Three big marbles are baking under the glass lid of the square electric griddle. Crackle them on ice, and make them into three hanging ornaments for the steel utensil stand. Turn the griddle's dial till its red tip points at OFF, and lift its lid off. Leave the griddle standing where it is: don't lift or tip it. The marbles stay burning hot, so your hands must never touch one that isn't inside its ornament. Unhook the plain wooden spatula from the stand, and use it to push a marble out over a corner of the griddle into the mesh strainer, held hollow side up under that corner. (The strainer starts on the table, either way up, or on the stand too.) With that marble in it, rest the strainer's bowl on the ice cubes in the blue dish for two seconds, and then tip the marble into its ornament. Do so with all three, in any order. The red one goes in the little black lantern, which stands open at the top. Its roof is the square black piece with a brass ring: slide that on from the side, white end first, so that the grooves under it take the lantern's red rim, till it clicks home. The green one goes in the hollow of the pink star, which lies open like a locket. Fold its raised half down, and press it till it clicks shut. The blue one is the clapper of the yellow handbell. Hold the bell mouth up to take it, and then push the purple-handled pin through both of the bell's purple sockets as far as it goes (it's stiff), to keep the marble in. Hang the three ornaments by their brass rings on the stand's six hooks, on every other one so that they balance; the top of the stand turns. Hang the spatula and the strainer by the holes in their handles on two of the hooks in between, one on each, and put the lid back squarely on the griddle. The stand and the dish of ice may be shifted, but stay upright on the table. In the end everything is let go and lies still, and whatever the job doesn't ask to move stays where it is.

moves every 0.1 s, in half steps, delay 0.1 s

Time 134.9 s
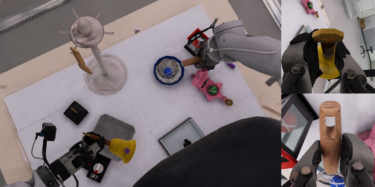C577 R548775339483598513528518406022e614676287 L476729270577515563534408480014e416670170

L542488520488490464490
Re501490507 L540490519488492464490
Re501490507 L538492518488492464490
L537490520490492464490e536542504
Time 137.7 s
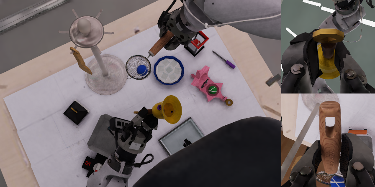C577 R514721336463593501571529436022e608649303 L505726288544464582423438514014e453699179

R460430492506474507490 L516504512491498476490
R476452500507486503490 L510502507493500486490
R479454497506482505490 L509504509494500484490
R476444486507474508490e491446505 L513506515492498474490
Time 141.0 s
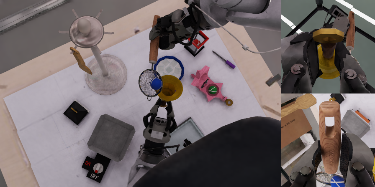C577 R506700328430572495572570496022e618629300 L516731297521463591403500522014e476703187

R512506499498502532490
R514506498501502531490
R516506499501502531490
R514506498498500532490
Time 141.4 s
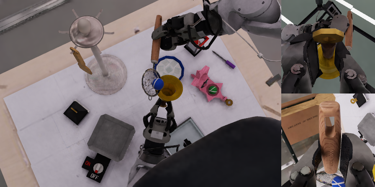C577 R507699328416555496555584497022e624634296 L516731297521463591403500522014e476703187

R515508501499500530490
R516508503501502531490
R515506501501502531490
R515508501499502530490
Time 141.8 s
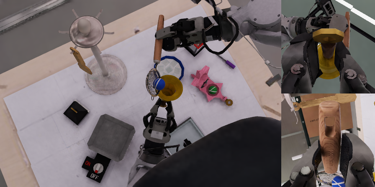C577 R508697328404529496529596498022e627639294 L516731297521463591403500522014e476703187

R515508501499502530490
R513510500499500530490e494538499
R512510499499500530490e488540503
R512510499501502531490
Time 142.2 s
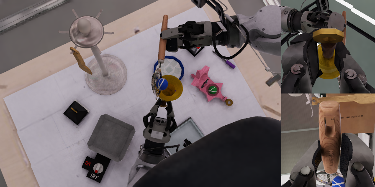C577 R510696328400504497504600499022e625645295 L516731297521463591403500522014e476703187

R512512497502500529490
R510512498500498529490
R504512500499500515490
R499512497e500518496
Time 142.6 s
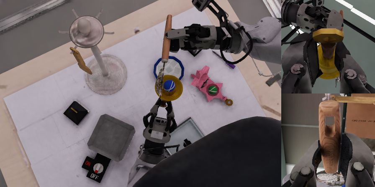C577 R512697328401486497486599499022e622651296 L516731297521463591403500522014e476703187

Re505510494
R504502502
R504504500
R503504499
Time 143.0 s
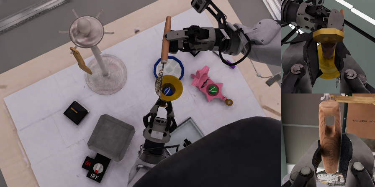C577 R512697327401486497486599500022e622652295 L516731297521463591403500522014e476703186

R502502501
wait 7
R496484500499500493490 L475492488499496497490
R488466501499500488490 L450484479499494493490
R489458504501500485490 L433486473499490493490
R493470501501500478490 L431486472499488493490
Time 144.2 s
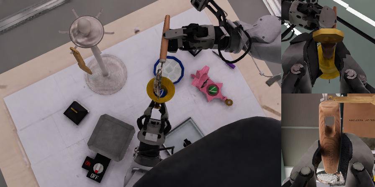C577 R510694328400495497495600498022e625649294 L508729295516462591402503519014e472702181

R495474502500500478490 L432486475498490495490
R493474501506500483490 L431490476500490496490
R492476503511500485490 L429490477500490496490e489494457
R490480502512500488490 L431490476499490497490e492492456
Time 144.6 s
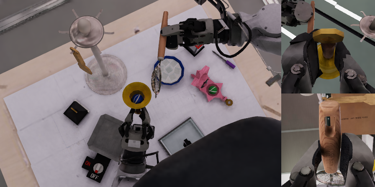C577 R509691328401510497510599501022e629644292 L494726290508462592401507512014e468702173

R485484504519500493490 L429492477498488499490
R483490503523498498490 L428494479498488499490
R481494502524498500490e494510504 L430494480498488499490
R477496502524498500490e491512505 L431496478498490499490
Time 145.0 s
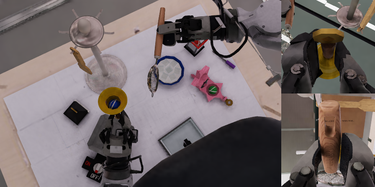C577 R507689329401514498514598517022e629643293 L480724287500463593400508503014e465700166

R478500500524498500490 L429496477498490499490
R478502500525498499490 L428496479497488501490
R479502503525498499490 L431498478497488501490
R477500502525496499490 L429498477499488502490
